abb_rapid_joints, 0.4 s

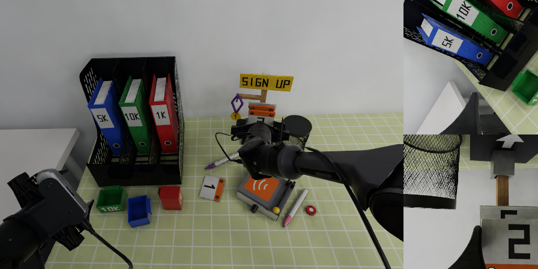R joints 39 118 -72 -93 46 -59, 479 -120 120, 87 -24 -44, 23 97 -6, 71. L joints -8 38 -24 9 25 45, 232 285 210, 84 -2 -54, -47 -52 -71, 69. Camera 23 24 591, 67 4 -74, 0 -100 -5
T_ROB_R: MoveAbsJ [38.7,118.3,-71.6,-92.7,46.0,-58.8], vmax, fine, tool0;
T_ROB_R: g_MoveTo 71.5;
T_ROB_L: MoveAbsJ [-7.6,37.5,-23.8,9.4,24.7,45.3], vmax, fine, tool0;
T_ROB_L: g_MoveTo 69.3;

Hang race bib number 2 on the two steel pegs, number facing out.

T_ROB_R: MoveAbsJ [39.0,119.3,-71.8,-92.6,46.1,-58.0], vmax, fine, tool0;
T_ROB_R: g_MoveTo 65.5;
T_ROB_L: g_MoveTo 68.9;
